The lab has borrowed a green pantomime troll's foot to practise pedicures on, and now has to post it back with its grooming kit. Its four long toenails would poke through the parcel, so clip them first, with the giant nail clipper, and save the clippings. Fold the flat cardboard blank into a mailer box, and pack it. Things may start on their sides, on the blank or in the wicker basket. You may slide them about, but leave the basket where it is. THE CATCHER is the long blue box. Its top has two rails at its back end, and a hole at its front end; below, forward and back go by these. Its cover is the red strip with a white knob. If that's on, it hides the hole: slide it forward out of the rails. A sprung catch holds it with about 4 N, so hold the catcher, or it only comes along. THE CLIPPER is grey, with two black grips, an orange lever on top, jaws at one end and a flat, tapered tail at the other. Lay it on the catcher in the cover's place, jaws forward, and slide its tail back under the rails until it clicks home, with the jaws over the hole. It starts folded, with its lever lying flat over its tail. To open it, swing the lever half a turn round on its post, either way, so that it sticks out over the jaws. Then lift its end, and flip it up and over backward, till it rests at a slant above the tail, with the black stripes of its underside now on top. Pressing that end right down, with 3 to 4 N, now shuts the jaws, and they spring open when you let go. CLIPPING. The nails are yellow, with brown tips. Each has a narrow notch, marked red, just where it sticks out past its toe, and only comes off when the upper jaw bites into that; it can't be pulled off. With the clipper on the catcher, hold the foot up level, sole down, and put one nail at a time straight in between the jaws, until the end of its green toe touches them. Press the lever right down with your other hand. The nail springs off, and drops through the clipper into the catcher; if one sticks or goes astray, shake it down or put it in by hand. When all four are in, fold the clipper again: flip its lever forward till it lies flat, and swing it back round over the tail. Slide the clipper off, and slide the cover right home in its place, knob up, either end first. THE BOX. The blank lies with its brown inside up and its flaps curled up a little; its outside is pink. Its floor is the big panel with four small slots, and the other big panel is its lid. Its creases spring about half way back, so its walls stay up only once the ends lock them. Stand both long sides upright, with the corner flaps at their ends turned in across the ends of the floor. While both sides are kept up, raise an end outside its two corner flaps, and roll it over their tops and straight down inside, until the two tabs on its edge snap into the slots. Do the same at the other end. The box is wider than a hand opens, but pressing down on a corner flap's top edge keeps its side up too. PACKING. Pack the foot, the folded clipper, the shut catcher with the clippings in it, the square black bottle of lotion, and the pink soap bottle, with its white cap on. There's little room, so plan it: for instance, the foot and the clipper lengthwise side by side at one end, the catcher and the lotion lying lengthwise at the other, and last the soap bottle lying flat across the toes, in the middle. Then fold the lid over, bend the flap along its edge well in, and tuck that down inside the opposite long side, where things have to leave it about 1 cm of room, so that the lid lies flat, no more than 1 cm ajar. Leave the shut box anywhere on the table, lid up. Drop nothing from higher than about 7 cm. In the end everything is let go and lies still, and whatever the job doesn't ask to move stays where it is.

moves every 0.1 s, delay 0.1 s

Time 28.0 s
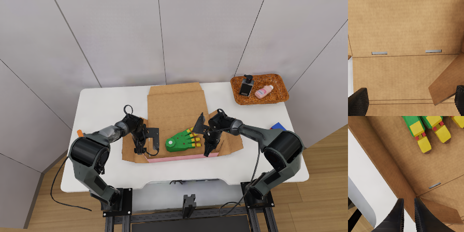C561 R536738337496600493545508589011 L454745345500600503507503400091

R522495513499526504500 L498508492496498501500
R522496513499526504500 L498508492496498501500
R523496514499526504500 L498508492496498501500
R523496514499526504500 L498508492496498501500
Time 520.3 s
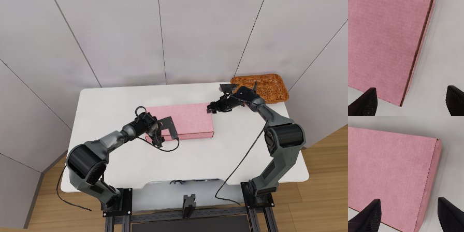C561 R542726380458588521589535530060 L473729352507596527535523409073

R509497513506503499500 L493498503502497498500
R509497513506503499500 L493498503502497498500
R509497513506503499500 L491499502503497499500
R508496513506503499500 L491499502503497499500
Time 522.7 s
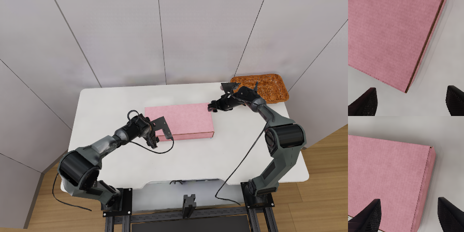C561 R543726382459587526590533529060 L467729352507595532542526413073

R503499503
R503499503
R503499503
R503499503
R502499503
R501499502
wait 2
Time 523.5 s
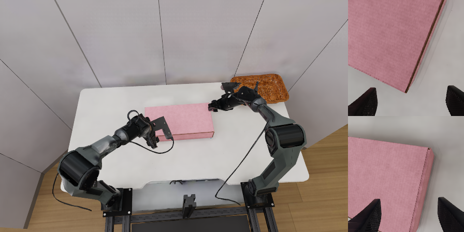C561 R544726383460587527590533529060 L467729352507595532542526413073

hold
hold
hold
hold
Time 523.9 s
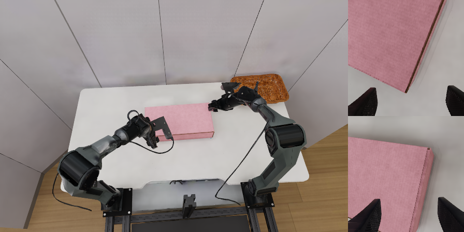C561 R544726383460587527590533529060 L467729352507595532542526413073

hold
hold
hold
hold
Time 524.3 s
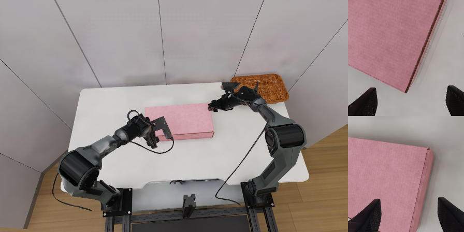C561 R544726383460587527590533529060 L467729352507595532542526413073

hold
hold
hold
hold
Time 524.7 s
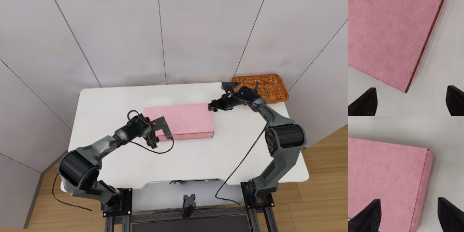C561 R544726383460587527590533529060 L467729352507595532542526413073

done
